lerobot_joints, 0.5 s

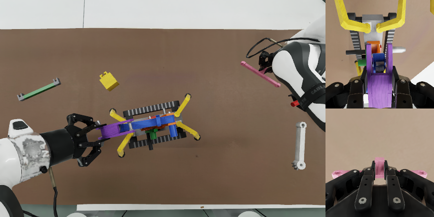R joints 0 34 -4 -85 3 119 31, 706 -434 64, 0 0 -100, -56 -83 0, 18. L joints -4 -27 -18 -140 -43 131 -96, 449 173 249, 21 -49 -85, 96 24 10, 38. Camera 462 0 748, 11 0 -99, 0 -100 0
{"right_j1.pos": 0.2, "right_j2.pos": 34.1, "right_j3.pos": -4.5, "right_j4.pos": -85.0, "right_j5.pos": 3.1, "right_j6.pos": 118.7, "right_j7.pos": 30.6, "right_grip.pos": 21, "left_j1.pos": -4.2, "left_j2.pos": -27.1, "left_j3.pos": -18.2, "left_j4.pos": -140.3, "left_j5.pos": -43.1, "left_j6.pos": 130.8, "left_j7.pos": -96.0, "left_grip.pos": 43}

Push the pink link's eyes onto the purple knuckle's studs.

{"right_j1.pos": 0.2, "right_j2.pos": 34.1, "right_j3.pos": -4.5, "right_j4.pos": -85.0, "right_j5.pos": 3.1, "right_j6.pos": 118.7, "right_j7.pos": 30.6, "right_grip.pos": 0, "left_j1.pos": -3.6, "left_j2.pos": -24.1, "left_j3.pos": -17.8, "left_j4.pos": -136.7, "left_j5.pos": -40.6, "left_j6.pos": 125.3, "left_j7.pos": -97.3, "left_grip.pos": 1}
